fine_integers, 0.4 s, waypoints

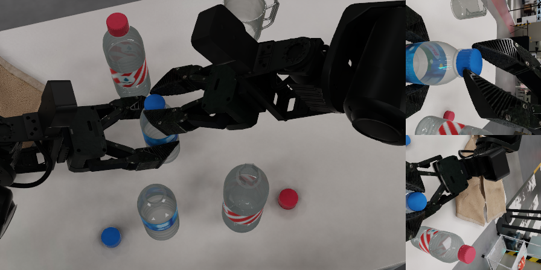R 502 -17 171, 39 69 -61, 87 -50 0, 30. L 503 -36 77, 5 -92 -38, -100 -6 0, 53. Camera 154 7 824, 40 -11 -91, -26 -96 0
50244,-1737,17089,-21438,-12427,-10513,2959,50274,-3643,7701,15378,-14534,10363,5252

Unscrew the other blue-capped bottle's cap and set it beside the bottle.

50242,-1815,17199,-18744,-15195,-9135,1863,50222,-3664,7588,15390,-14529,10357,4377
